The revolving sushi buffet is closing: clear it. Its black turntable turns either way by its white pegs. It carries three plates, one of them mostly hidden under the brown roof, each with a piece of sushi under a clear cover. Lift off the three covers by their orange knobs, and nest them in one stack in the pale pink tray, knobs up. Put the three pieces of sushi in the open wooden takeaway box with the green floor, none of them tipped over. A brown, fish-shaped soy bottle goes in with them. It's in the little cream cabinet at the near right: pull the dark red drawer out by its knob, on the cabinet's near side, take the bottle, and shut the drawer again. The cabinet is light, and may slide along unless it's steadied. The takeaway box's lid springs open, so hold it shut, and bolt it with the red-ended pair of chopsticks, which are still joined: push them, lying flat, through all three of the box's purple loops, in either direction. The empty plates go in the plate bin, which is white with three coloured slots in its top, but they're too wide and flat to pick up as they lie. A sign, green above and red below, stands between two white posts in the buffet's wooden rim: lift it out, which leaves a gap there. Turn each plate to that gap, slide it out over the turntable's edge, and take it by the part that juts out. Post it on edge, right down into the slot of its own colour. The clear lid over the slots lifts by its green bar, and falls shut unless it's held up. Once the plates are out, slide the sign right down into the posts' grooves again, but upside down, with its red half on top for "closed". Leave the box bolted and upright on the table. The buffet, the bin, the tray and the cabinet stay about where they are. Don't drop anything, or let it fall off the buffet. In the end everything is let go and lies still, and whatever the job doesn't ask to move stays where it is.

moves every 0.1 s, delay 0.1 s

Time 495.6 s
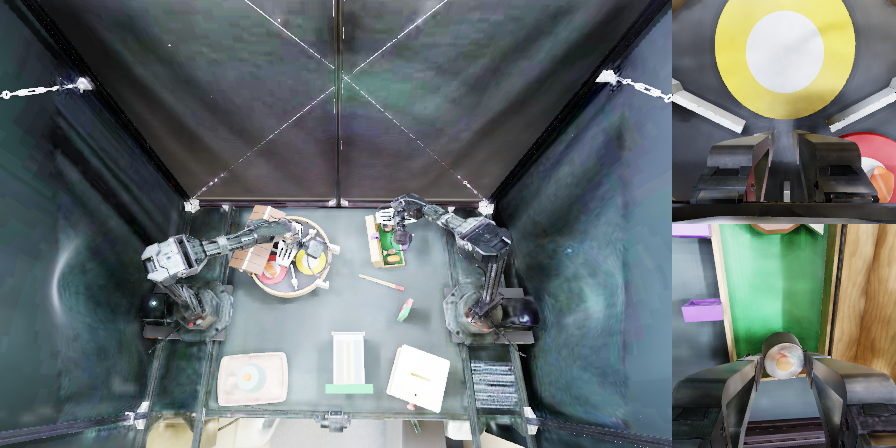C565 R546806389483599500598517508029 L459787356502600501529499596012

R500500500 L500500500500500500500
R500500500
L500499500
hold
L503500499
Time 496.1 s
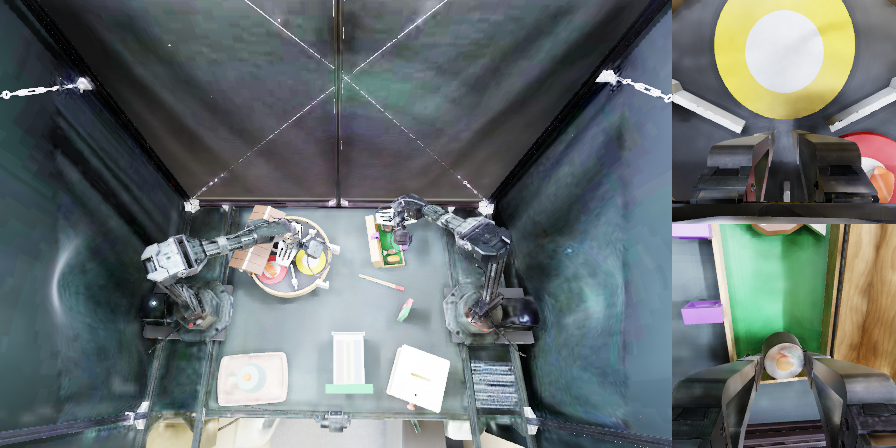C565 R547807389483599500598516508029 L458787356502600501529499596012

L506499498
R500500500500500500514 L514498496
R500500500500500500509 L520498495
R500498501500500500505 L525499494
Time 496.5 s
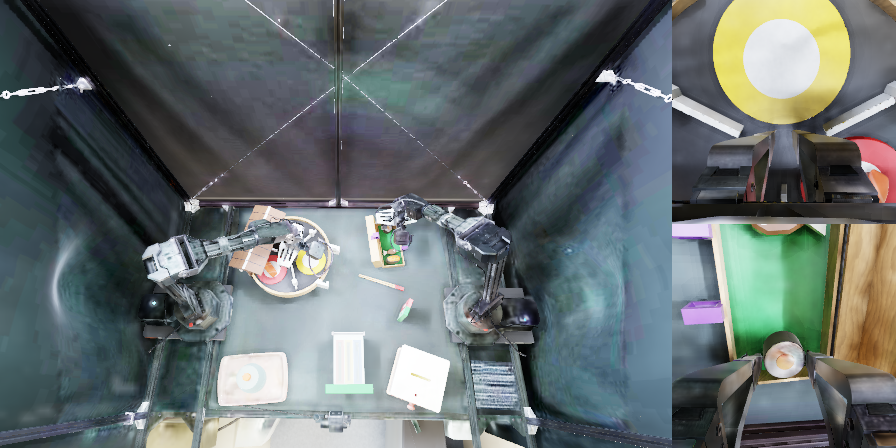C565 R547807389484599500598516508039 L462787354502600500529499596012

R500495500 L526499494
R500487500 L526500494
R500478501 L524500494
R499464501502501501500 L519500496
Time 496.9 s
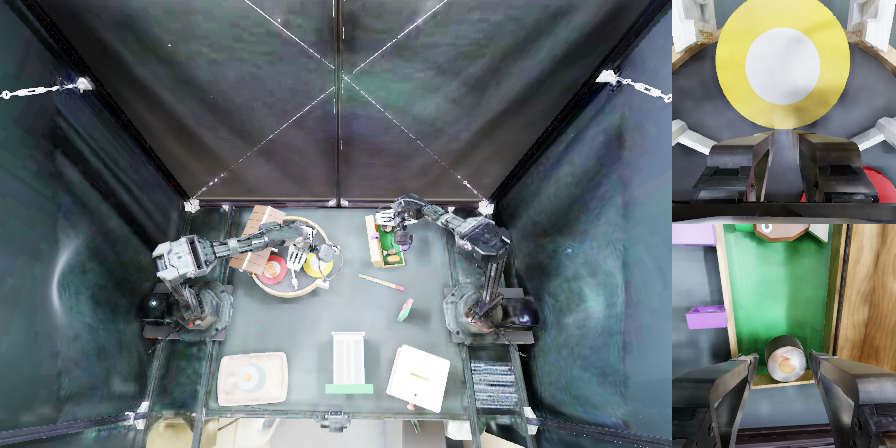C565 R547806387485599497598515509039 L469787352502600500529499596012

R499451502504502503500 L514499498
R499458502505502503500 L509500500
R500458497506503504500 L506499501
R500456492508503505500 L504498501
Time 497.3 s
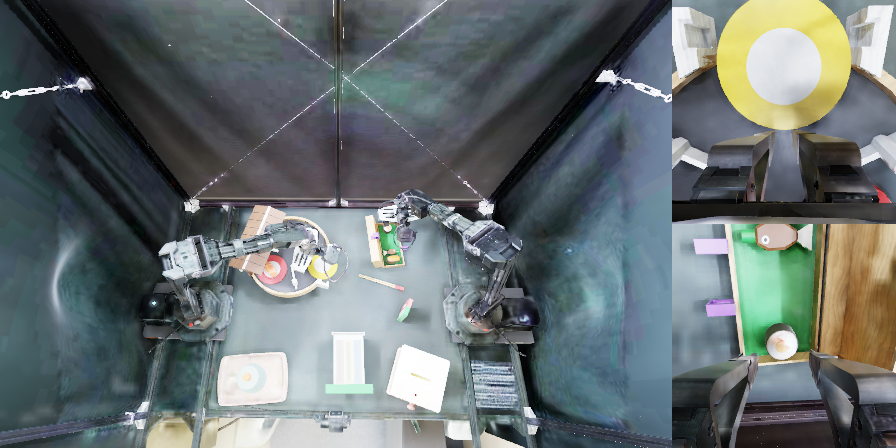C565 R548794387483599501598517507039 L471787351502600500529499596012

R500463490507503504500 L504498501
R496472481508502505500 L503491500
R492478472509501506500 L501483500500499498500
R487482464511500509500 L498472494499498494500
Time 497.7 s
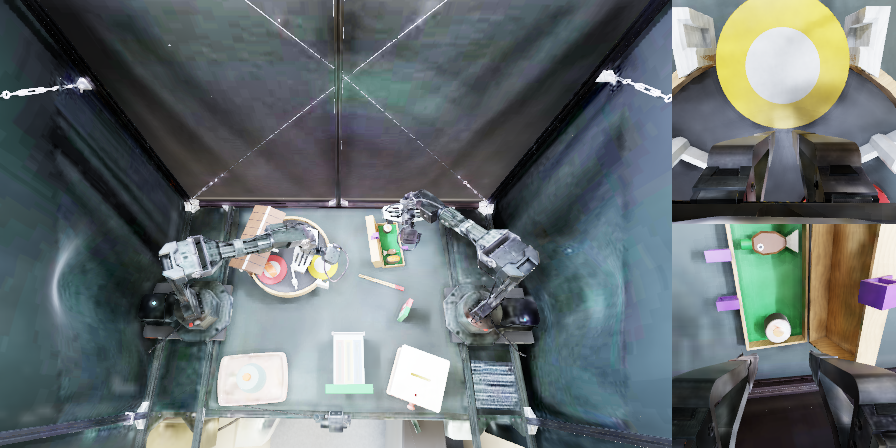C565 R548784382478597510598522505039 L471786350501600500529500596012

R485488460511499510500 L495464489499497490500
R484491460511499511500 L489467480498496486488
R484492459511499512500 L486472474496495484488
R484492459511498515500 L487479470496494483500
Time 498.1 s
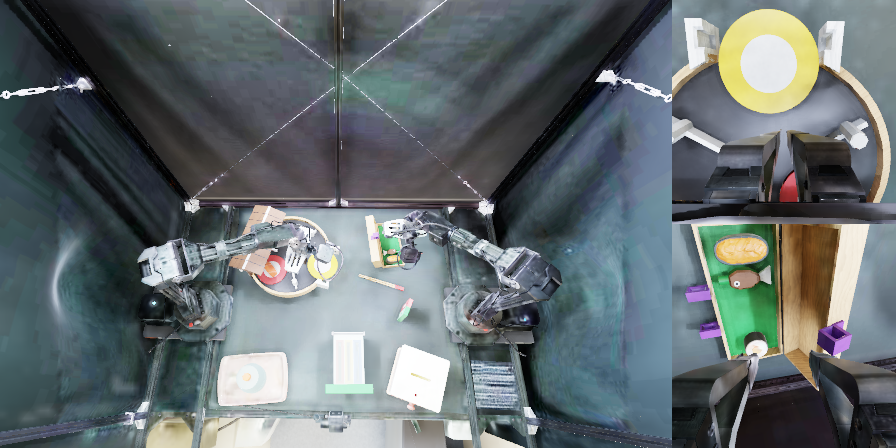C565 R544781369467592522594532508039 L468774344516599498525498597000

R484493459510497516500 L486484468495494483500
R483493459508497518500 L487492465495495483500
R484494459507497519500 L487497463495496483500
R481494462506497521500 L487502462495497484500
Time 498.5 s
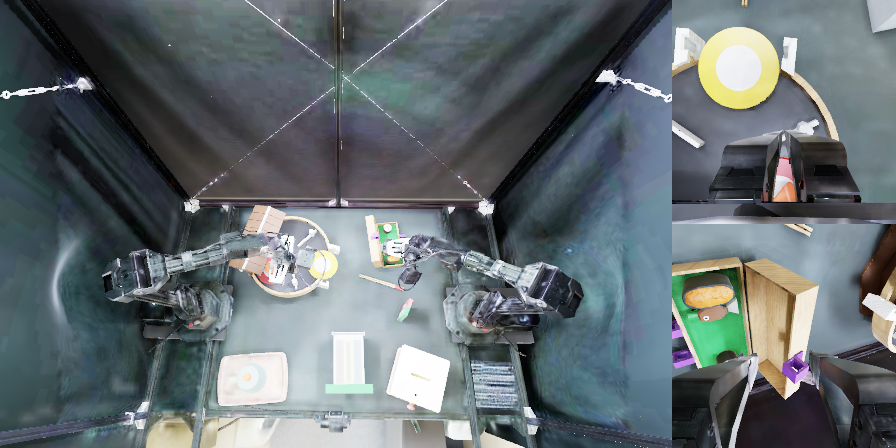C565 R539779356449580531586550514039 L463769332536593494518499598000

R479495465505497522500 L487504462495497485500
R473498475503499523500 L487505461494498486500
R468499483501500523500 L488505461494499486500
R463501491499501524500 L492506462493499486500
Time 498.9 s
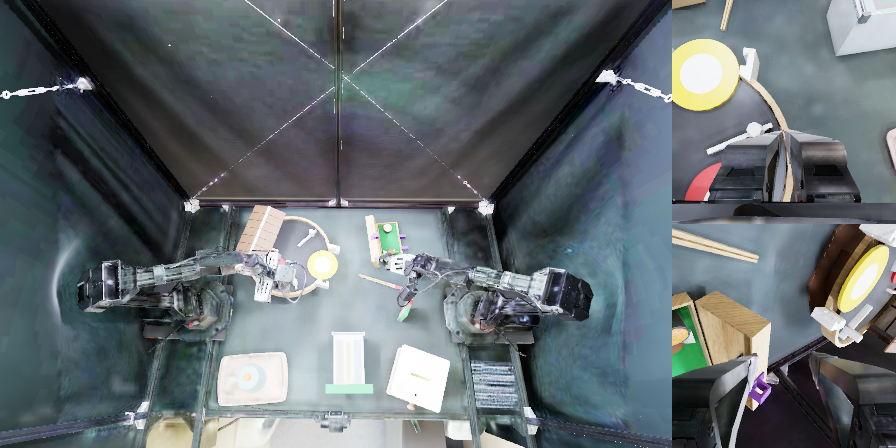C565 R530777347429562535569570518039 L458769319554584490516501599000

R461503494498500524500 L496507462493499487500
R461504495498499523500 L504509463493500489500
R462503495497499523500 L510510463494501490500
R463503495495498524500 L515511464495501490500
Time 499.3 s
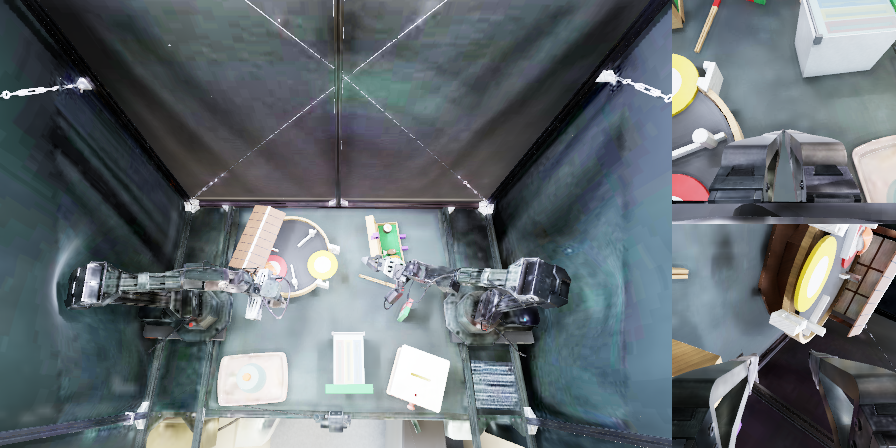C565 R516778347414538535545588514039 L459770303568571483518507598000

R464502495494498524500 L519510464495500491500
R465501494493497524500 L520512464495500492500
R468502491493496525500 L520513465496500493500
R473508489492495523500 L519513465497499494500
